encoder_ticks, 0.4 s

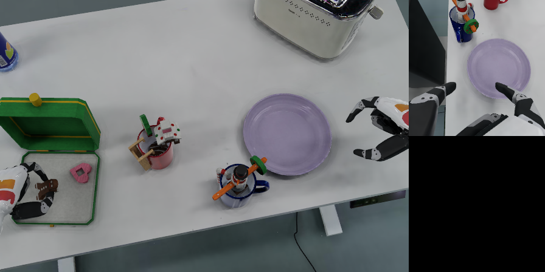R joints 84 -78 -25 94 -44 3 11, 403 -322 183, 7 67 -74, 100 -5 4, 55, tips -7 93 205, -9 170 212, -16 119 145, -37 124 145, -55 128 144. L joints -22 52 -41 -87 86 7 3, 435 282 81, 12 -57 -81, 99 7 10, 23, tips -16 123 184, -11 174 184, 1 134 131, 21 141 129, 39 150 128. Camera 148 9 948, 37 -7 -93, -18 -98 0
3008,1159,1760,3113,1547,2085,2168,55,-7,93,205,-9,170,212,-16,119,145,-37,124,145,-55,128,144,1800,2635,1584,1058,3021,2125,2086,23,-16,123,184,-11,174,184,1,134,131,21,141,129,39,150,128

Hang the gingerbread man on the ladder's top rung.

3008,1159,1760,3113,1547,2085,2168,60,-7,94,205,-9,169,211,-16,119,145,-37,124,145,-55,128,144,1876,2530,1537,1039,2964,2236,2089,0,-16,122,184,-11,174,184,1,134,131,21,141,129,39,150,128
